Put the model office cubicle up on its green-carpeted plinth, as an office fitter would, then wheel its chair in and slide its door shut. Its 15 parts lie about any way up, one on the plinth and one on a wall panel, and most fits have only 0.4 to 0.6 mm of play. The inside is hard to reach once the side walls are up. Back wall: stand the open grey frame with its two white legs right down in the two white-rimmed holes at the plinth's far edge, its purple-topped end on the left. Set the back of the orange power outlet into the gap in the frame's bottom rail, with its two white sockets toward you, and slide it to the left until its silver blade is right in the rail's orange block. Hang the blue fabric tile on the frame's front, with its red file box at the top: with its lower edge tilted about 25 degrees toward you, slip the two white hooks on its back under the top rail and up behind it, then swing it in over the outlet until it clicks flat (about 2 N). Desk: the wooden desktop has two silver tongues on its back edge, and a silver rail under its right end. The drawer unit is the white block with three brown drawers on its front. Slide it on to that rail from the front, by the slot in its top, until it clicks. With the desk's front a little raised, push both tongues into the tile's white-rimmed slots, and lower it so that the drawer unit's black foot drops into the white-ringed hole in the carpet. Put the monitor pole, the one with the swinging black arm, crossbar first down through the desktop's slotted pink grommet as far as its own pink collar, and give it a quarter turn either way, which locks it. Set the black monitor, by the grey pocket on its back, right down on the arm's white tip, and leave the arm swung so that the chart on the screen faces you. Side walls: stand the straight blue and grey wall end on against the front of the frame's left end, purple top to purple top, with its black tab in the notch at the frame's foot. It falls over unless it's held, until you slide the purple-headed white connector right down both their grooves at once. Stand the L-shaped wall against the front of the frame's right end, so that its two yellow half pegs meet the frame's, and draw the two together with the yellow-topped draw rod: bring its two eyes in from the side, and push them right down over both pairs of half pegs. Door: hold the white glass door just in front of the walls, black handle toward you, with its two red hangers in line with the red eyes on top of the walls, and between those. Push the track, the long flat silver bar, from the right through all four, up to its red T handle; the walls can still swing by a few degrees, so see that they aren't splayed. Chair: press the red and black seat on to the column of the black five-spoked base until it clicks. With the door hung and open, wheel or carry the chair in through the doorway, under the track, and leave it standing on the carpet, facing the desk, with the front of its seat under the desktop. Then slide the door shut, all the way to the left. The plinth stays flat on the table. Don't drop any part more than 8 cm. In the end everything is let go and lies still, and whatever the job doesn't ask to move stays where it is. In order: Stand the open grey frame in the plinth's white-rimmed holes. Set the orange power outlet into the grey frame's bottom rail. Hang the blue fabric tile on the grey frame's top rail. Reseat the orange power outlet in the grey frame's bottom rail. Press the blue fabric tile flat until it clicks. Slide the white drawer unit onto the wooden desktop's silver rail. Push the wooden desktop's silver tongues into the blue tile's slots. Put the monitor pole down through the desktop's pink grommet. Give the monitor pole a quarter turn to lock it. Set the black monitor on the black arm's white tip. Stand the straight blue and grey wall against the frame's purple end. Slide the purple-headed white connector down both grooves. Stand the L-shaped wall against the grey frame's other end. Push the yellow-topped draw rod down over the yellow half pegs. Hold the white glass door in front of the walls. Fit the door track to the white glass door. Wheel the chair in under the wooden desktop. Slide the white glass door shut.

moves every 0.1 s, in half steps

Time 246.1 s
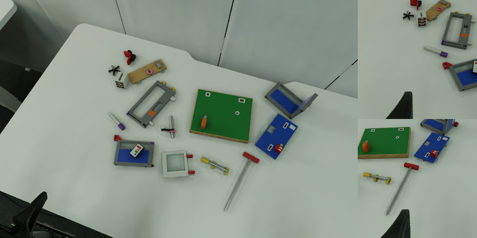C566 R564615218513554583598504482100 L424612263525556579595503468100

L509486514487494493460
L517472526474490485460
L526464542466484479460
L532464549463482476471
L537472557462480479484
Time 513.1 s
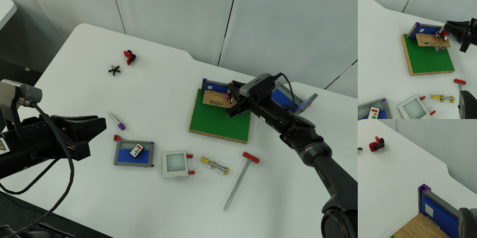C566 R539647342449535578584500555009 L465593289562557554579454458014

R504502501501502504491
R506504498502504506491
R508510498502502506491
R505516496
R503520495
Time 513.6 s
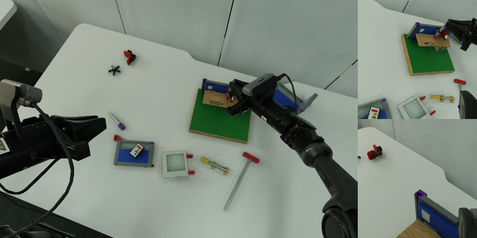C566 R540646343449532580585503553009 L465593289562557554579454458014

R500522494
R498522494
R498518494
R500516494
R500514494
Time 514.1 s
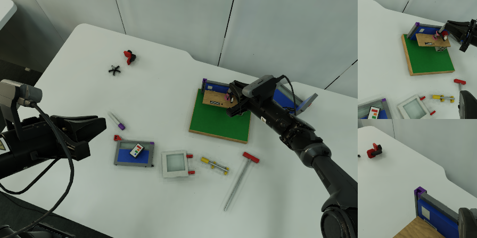C566 R540647342449532580585503553009 L465593289562557554579454458014

R498512494
R499512496
R499510496
R499508498
R499506498
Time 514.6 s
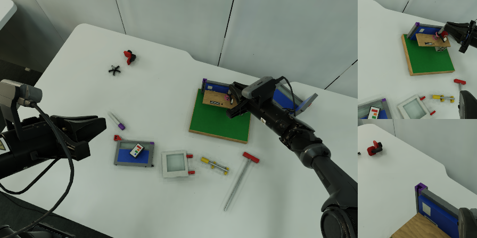C566 R540648342449532580585503553009 L465593289562557554579454458014

hold
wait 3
R500504500
R500506500
R499510498
R499510498
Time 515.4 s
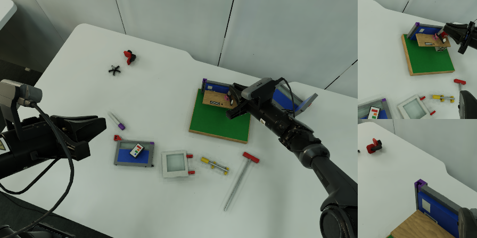C566 R540650342449533580585503553009 L465593289562557554579454458014

R499506498
hold
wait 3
R500506500
R499512498
R499514498
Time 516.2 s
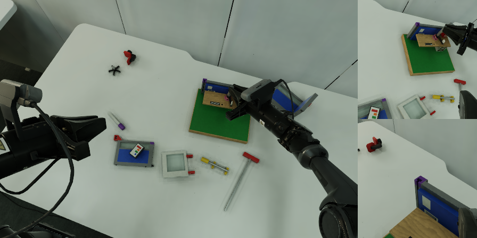C566 R540651342449532580585503553009 L465593289562557554579454458014

R499514498
R499518498
R499516498
R499512498
R499510498
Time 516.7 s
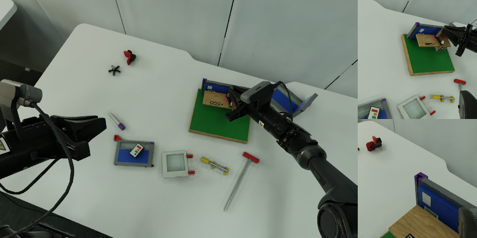C566 R540653341449532580585503553009 L465593289562557554579454458014

R501510497
R502508499
R502508499
R502508499
R499508498
R499508498
R500508500
R502506499
R502506499
R500506500
R500506500
R500504500
R502504499
R502504499
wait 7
R499498503500514500491
R499492503501528502491
R501494502502540499491
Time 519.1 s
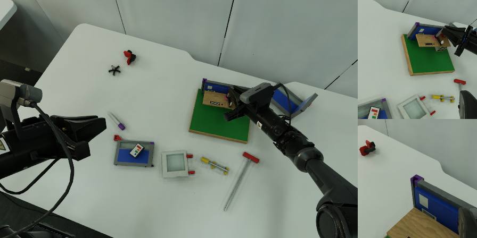C566 R541653342455530584589504546009 L465593289562557554579454458014

R499494503502544499491
R499494503499544498491
R503496501500544500491
R502496499498544501491
R502496499498544501491
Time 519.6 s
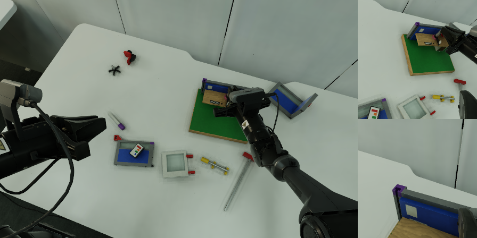C566 R541653342483530594598504517009 L465593289562557554579454458014

R502496499498546501491
R501496497498546501491
R503496497498546501491
R504496499499546503491
R504494499499546503491
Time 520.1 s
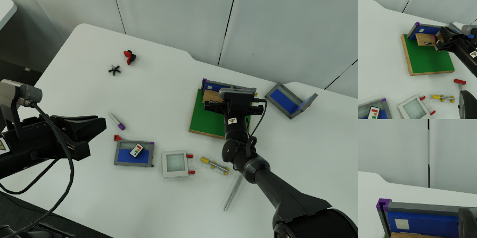C566 R541653342512531594599503486009 L465593289562557554579454458014

R505494496499546503491
R503494497499546503491
R503496497501546502491
R505496496501546502491
R505494496499546504491
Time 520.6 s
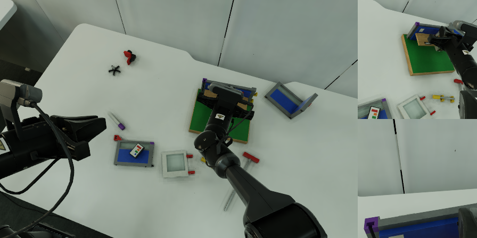C566 R541653342540531586590502457009 L465593289562557554579454458014

R503496497500546506491
R499498498498544507491
R501496497500544506491
R501496497500544506491
R503496497499530504491
